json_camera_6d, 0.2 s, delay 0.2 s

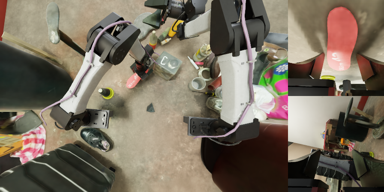R 11 -350 410, -98 -14 -10, -10 -7 99, 87. L -40 -158 752, 5 11 99, 69 71 -11, 86. Camera 741, -4 -11 -99
{"right": {"position": [0.011, -0.350, 0.410], "rotation": [0.150, -0.987, -0.054, -0.096, -0.069, 0.993], "gripper": 0.087}, "left": {"position": [-0.040, -0.158, 0.752], "rotation": [0.721, -0.692, 0.044, 0.691, 0.713, -0.114], "gripper": 0.086}}

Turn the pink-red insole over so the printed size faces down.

{"right": {"position": [0.011, -0.350, 0.410], "rotation": [0.150, -0.987, -0.055, -0.096, -0.070, 0.993], "gripper": 0.087}, "left": {"position": [-0.040, -0.158, 0.752], "rotation": [0.721, -0.692, 0.044, 0.691, 0.713, -0.114], "gripper": 0.047}}
